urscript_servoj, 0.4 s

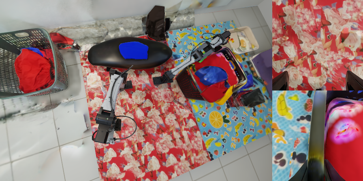R joints -64 133 120 -40 21 1, 205 -773 326, -8 -66 -75, -94 -20 27, 17. L joints 157 93 102 -82 -13 -12, -323 313 450, -34 -9 -93, 13 98 -14, 69. Camera -214 241 1160, 15 -16 -98, -17 -98 13
servoj([-1.1147, 2.3256, 2.0945, -0.6982, 0.3702, 0.0201]) # right
rq_move(210) # right
servoj([2.7323, 1.6235, 1.7821, -1.4379, -0.2234, -0.2171]) # left
rq_move(76) # left

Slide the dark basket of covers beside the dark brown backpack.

servoj([-1.1111, 2.3343, 2.2200, -0.7492, 0.3602, -0.0037]) # right
rq_move(255) # right
